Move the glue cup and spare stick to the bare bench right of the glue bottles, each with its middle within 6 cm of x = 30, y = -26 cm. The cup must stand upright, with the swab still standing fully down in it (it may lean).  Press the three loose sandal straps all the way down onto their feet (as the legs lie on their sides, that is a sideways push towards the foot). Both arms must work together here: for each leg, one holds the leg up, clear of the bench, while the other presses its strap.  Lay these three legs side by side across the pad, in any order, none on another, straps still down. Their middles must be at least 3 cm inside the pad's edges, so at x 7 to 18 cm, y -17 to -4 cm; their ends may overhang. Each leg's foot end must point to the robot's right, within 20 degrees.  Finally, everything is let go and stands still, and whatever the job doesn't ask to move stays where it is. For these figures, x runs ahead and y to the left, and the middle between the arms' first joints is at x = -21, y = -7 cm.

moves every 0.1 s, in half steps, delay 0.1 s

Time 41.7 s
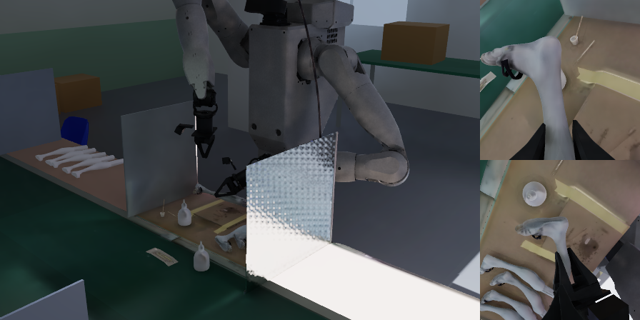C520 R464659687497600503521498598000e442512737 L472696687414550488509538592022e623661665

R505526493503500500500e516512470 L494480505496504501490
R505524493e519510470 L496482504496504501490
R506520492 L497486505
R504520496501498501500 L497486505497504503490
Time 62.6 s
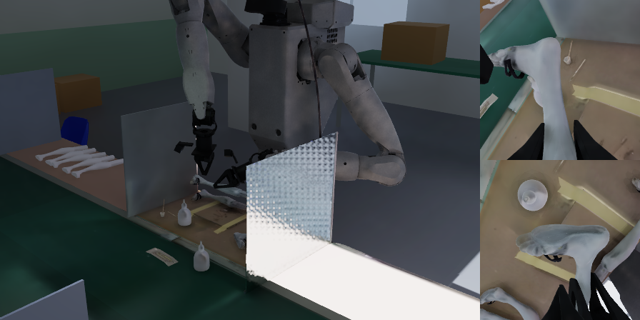C520 R463675684497600505519496598000e443523724 L471688691411545496516541590025e628673696

R506532500
R505522503
R496520498
R489522494
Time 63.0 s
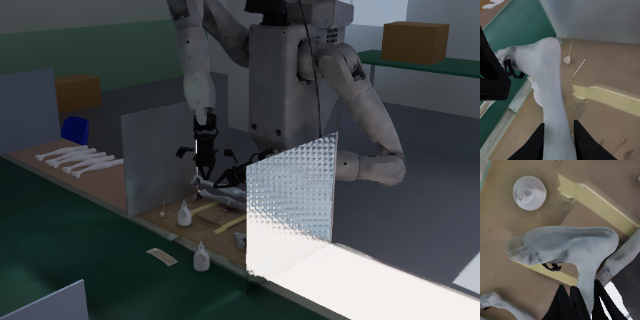C520 R464680685498600506520495598000e443527722 L471688691411545496516541590025e628673696

R491516492
R489508502
R481500506
R477498507
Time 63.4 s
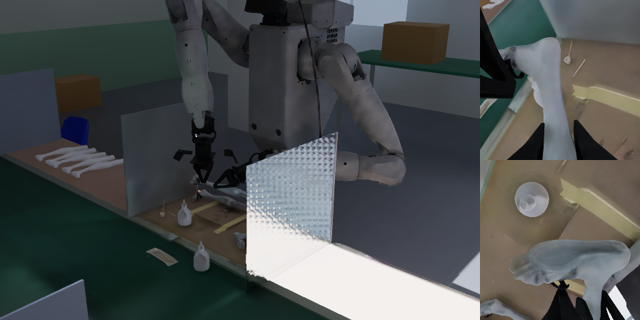C520 R462682684497600505520495598000e442528721 L471688691411545496516541590024e628673696

R476496506
R474492507
R471490507
R476488506
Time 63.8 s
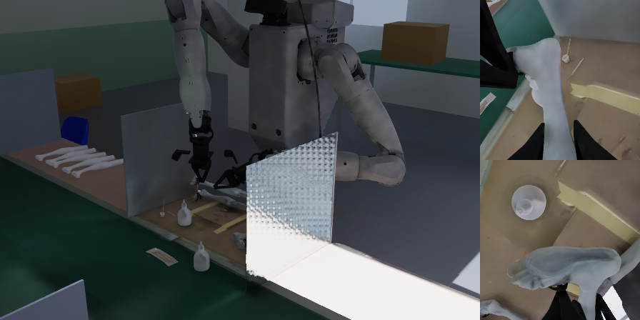C520 R460681686499600505519495598000e441528722 L471689691411546496517541590024e628673696

R476488503
R489482497
R502474490
R516458488
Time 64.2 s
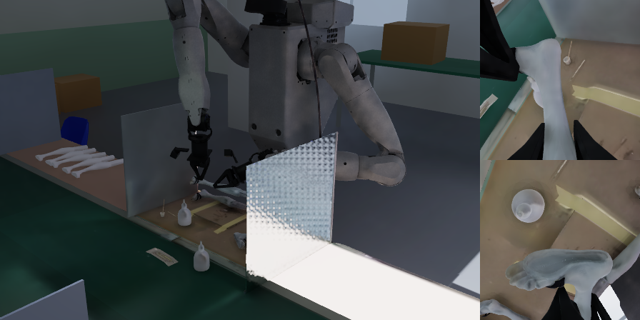C520 R459679686498600506519494598000e442525724 L471688691410544496516541590024e628673696

R528448489 L501502501
R522464491
R503486495
R496498498
